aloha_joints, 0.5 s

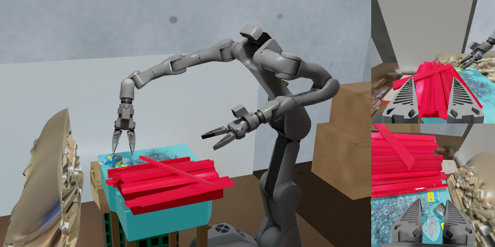R joints 22 -29 -80 -61 27 -28 52, 678 -41 88, 22 48 -85, 97 -21 13, 81. L joints 126 -7 -7 -164 -2 17 -10, 350 254 209, 94 -1 -33, -1 -100 -1, 119. Camera 992 1679 865, -33 -88 -34, -94 35 0
[2.205, -0.129, -0.123, -2.866, -0.030, 0.296, -0.167, 0.99, 0.385, -0.510, -1.404, -1.073, 0.467, -0.496, 0.914, 0.68]

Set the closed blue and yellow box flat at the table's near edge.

[2.205, -0.129, -0.123, -2.866, -0.030, 0.296, -0.167, 0.99, 0.357, -0.283, -1.438, -0.788, 0.427, -0.452, 0.883, 0.64]
